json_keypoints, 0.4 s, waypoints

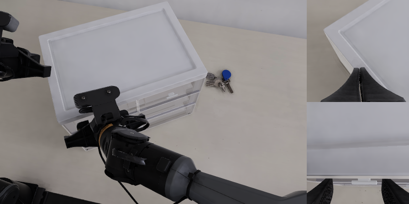R 192 112 185, 44 48 -76, 56 -81 -18, 56. L 266 263 282, 64 -7 -77, -10 -99 1, 0. Camera 12 -49 708, 44 9 -89, 21 -98 0
{"right": {"points": [138.6, 54.9, 276.2, 170.6, 142.9, 191.9, 213.0, 81.2, 178.0]}, "left": {"points": [189.7, 272.3, 374.4, 265.1, 253.5, 282.5, 267.1, 273.4, 282.3]}}

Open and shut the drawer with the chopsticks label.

{"right": {"points": [140.0, 52.7, 273.0, 172.1, 138.2, 186.5, 212.9, 75.8, 173.1]}, "left": {"points": [189.8, 272.4, 374.4, 265.2, 253.6, 282.4, 267.2, 273.4, 282.2]}}
